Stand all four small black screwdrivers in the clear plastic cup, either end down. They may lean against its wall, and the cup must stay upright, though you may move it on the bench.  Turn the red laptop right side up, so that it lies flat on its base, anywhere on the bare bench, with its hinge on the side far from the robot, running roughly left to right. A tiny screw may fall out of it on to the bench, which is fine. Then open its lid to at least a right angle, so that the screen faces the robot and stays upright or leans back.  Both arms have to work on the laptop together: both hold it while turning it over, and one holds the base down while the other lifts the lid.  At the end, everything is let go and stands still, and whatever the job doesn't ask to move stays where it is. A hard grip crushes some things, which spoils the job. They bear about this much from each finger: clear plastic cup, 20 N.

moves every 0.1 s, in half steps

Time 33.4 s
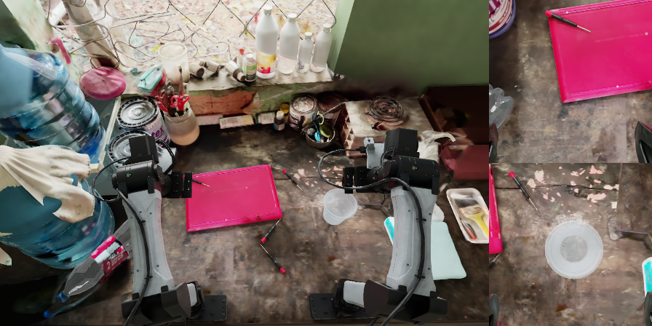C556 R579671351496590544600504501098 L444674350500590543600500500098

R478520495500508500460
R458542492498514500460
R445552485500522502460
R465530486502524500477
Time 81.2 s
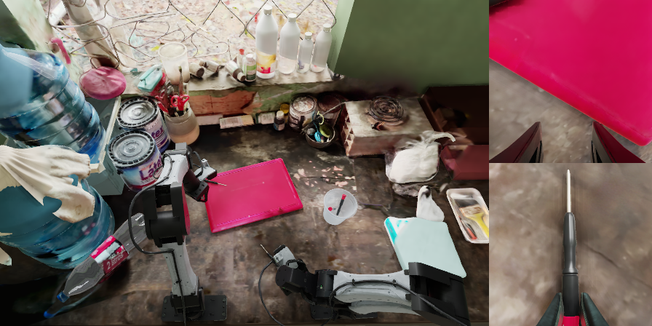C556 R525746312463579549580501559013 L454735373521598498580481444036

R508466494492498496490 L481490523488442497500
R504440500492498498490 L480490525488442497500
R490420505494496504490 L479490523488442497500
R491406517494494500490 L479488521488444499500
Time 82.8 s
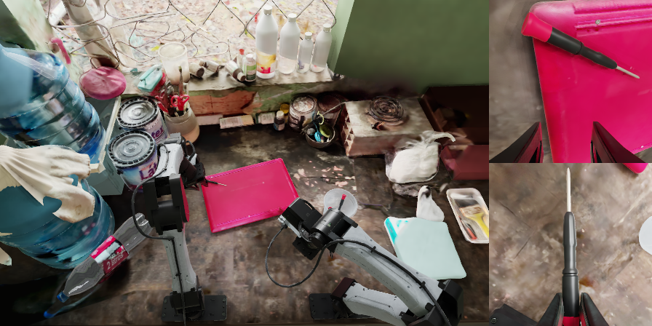C556 R545708323505597524568479570013 L455734383533595498592469525036

R544440539491484477490 L477492515490458501500
R542446541493484480490 L477492515492462502500
R549450545495484478490 L477492513490460499500
R557452548493484476490 L475492515490458499500
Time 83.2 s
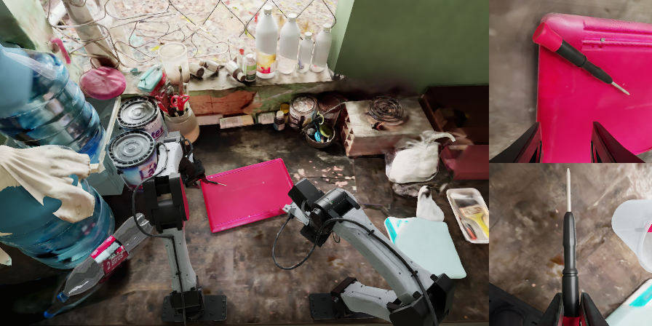C556 R553701328517597518562475575013 L455733386535594499585469541036

R555456545493484476490 L475492515490462501500
R559460548494482474490 L475492513490460501500
R567462548492482471490 L477492515490458501500
R563464546492484473490 L477492513492460502500
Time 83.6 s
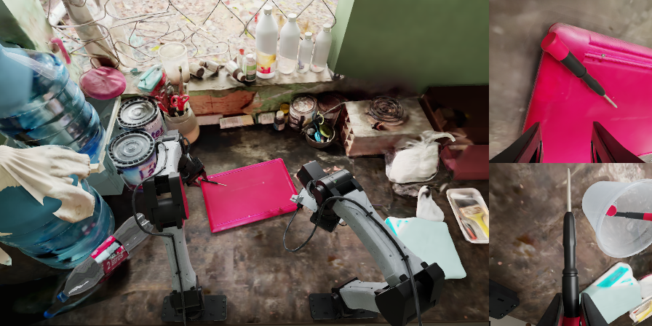C556 R562697336529595514554472579013 L455733388537593500576470557036

R569470546492484471490 L475492515490460501500
R573474548492484469490 L475494517490458501500
R569476544492486471490 L475494517492462502500
R564478542492486473490 L475494513492464502500
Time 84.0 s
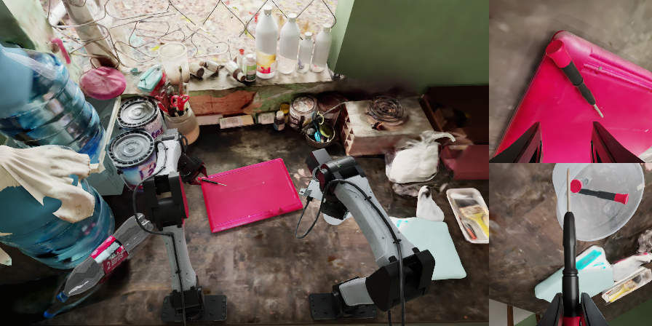C556 R572695342542590510545470584013 L455732390538592502565472571036

R558480538493488476490 L475494515492466502500
R552480535493490480490 L473494512494470504500
R544482531495492482490 L473494510494474504500
R536482528499494486490 L475494509496478504500
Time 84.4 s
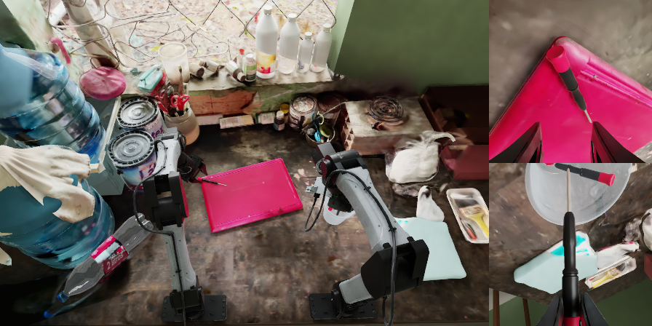C556 R579694346551586507538470588013 L455732392539592504555473579036

R531484524501494488490 L473494508498480504500
R523484517502496492490 L473494508494472504500
R515484513 L473494514492464502500
R509486511 L473494514492466502500
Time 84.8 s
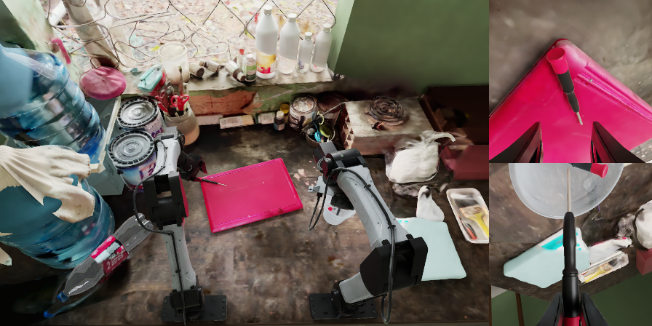C556 R581694348554584507534470589013 L456732393540591505546476585036

R507488510 L473494516492462502500
R508488508 L473494518490458501500
R508488508 L473494516492462502500
R506490506 L473496512494472504500
